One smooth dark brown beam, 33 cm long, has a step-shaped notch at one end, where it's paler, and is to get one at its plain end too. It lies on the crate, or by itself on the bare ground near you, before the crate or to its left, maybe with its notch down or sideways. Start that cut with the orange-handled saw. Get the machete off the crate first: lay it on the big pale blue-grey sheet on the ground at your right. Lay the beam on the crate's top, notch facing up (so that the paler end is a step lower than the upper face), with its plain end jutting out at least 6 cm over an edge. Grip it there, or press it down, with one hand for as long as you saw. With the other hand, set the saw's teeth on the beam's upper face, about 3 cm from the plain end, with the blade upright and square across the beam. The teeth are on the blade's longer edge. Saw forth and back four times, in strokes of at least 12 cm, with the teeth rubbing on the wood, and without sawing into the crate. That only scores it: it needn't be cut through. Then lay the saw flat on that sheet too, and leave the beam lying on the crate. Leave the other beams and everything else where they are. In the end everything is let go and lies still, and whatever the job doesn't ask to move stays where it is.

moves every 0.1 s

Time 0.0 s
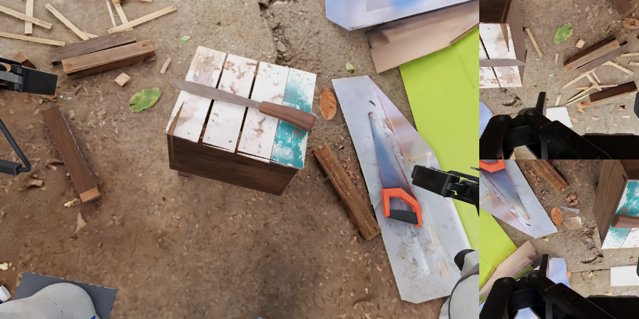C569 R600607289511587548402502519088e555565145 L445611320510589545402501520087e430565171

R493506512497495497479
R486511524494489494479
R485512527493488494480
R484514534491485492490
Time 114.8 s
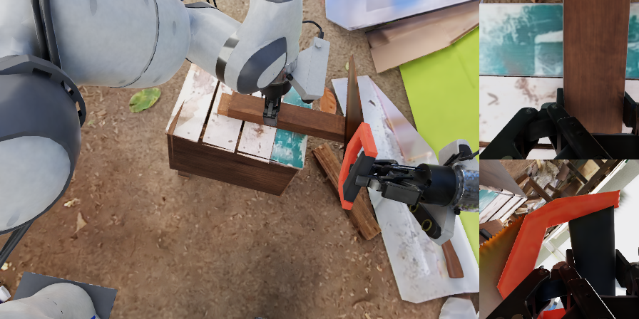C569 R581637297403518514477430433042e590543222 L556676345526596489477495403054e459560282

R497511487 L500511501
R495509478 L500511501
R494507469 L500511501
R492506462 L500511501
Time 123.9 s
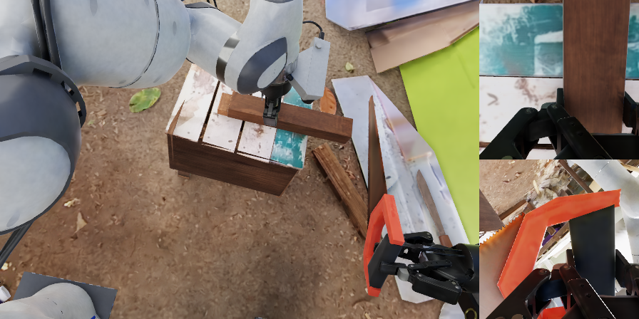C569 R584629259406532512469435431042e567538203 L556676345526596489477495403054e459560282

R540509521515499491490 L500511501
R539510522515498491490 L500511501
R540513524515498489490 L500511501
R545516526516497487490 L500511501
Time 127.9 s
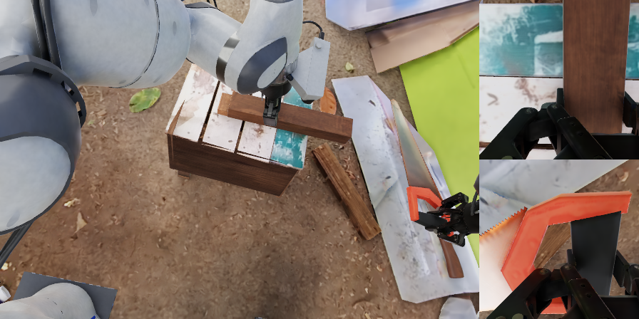C569 R673701285485599505465499406041e611556234 L556676345526596489477495403054e459560282

R534521509504493489490 L500498500
R533524509503493489490 L500498500
R536526508503492488490 L500498500
R540530508502491486490 L500498500
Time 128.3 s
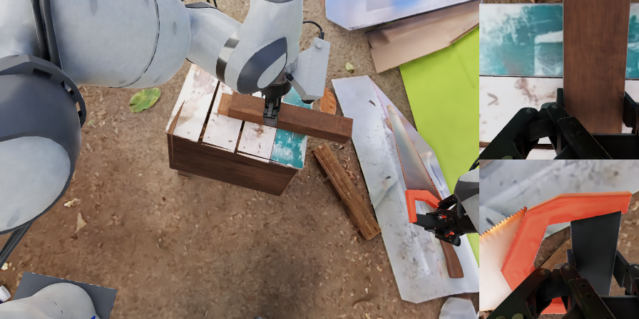C569 R680710285495600504469502405041e615562238 L556676345526596489477495403054e459560282

R533523507502493489490 L500498500
R532527507501493489490 L500498500
R534529507501492488490 L500498500
R537534507501492486490 L500498500
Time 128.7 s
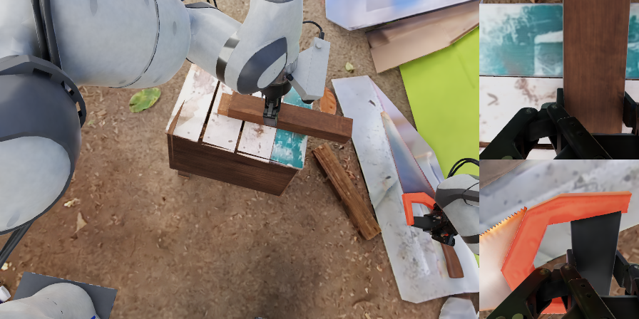C569 R686719286506600503476504403041e619569243 L556676345526596489477495403054e459560282

R531526506501494489490 L500498500
R528530506501495490490 L500498500
R527533506500495490490 L500498500
R528535506500495489490 L500498500
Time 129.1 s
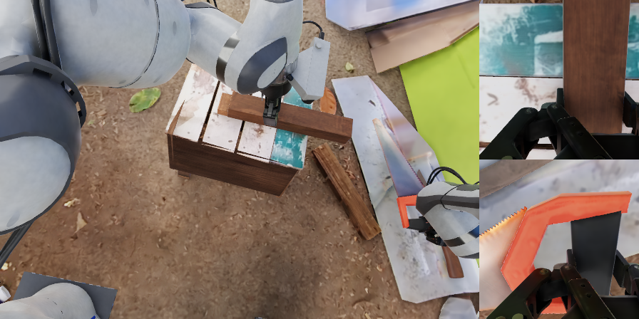C569 R690730286514599502481504402041e622577249 L556676345526596489477495403054e459560282

R525529505501497491490 L500498500
R521527505501498493490 L500498500
R518522505502499495490 L500498500
R518518504502500496490 L500498500
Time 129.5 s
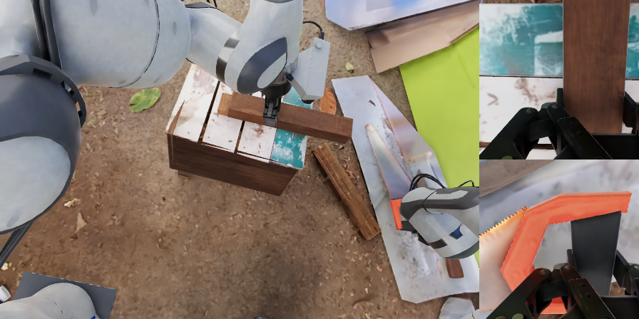C569 R692739287519598501484504401041e624585254 L556676345526596489477495403054e459560282

R517515504502500497490 L500498500
R515513503502500497490 L500498500
R514511503502500498490 L500498500
R513510503 L500498500
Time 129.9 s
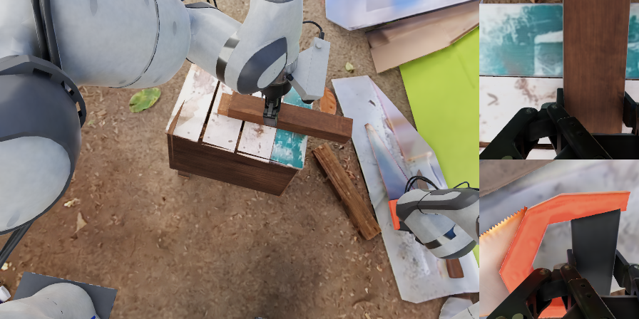C569 R693744287519598501484504401041e625590255 L556676345526596489477495403054e459560282

R513509503 L500498500
R513509503502500498490 L500498500
R512509502502500498490 L500498500
R512507502502500498490 L500498500
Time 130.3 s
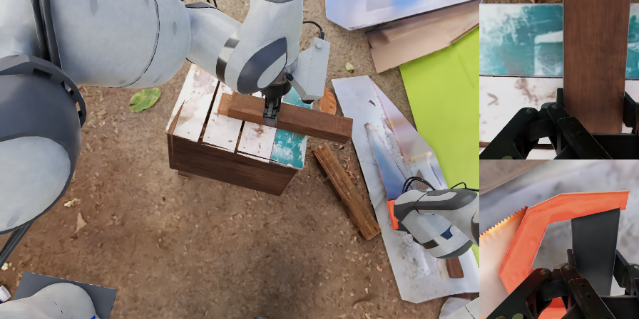C569 R693747287519598501484504401040e626592256 L556676345526596489477495403054e459560282

R512504502502500498490 L500498500
R512501502502500498490 L500498500
R512499502503500498490 L500498500
R511499502503500498490 L500498500
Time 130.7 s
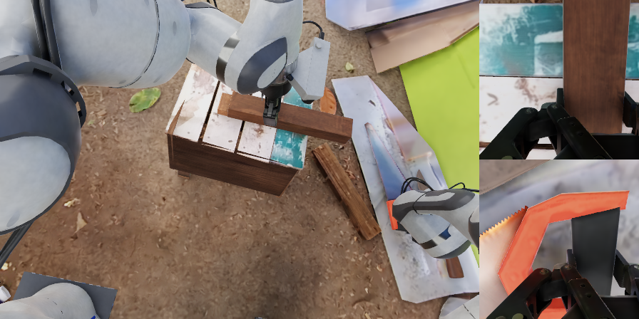C569 R694748287520598501484504401040e626593256 L556676345526596489477495403054e459560282

R510498501 L500498500
R508498501 L500498500
R504498501 L500498500
R501499502 L500498500
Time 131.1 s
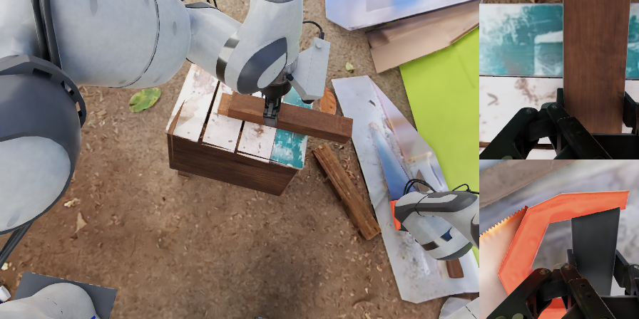C569 R696747287521598503483506402040e627594255 L556676345526596489477495403054e459560282

R499499502 L500498500
R498499501 L500498500
R498499500 L500498500
L500498500
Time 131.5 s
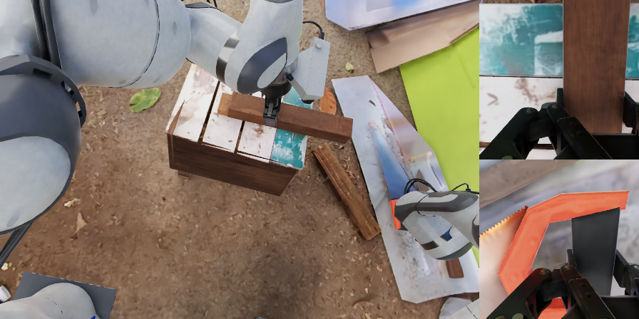C569 R696747288521598503484507401040e628594255 L556676345526596489477495403054e459560282

L500498500
L500498500
L500498500
L500498500
R499502499 L500498500
R499505499 L500498500
R499507499 L500498500
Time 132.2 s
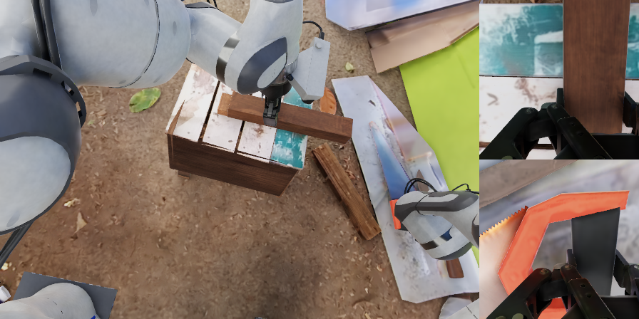C569 R696748287521598503484507402040e628594255 L556676345526596489477495403054e459560282

R499510500 L500498500
R500512500 L500498500
R501512501 L500498500
R502513502 L500498500
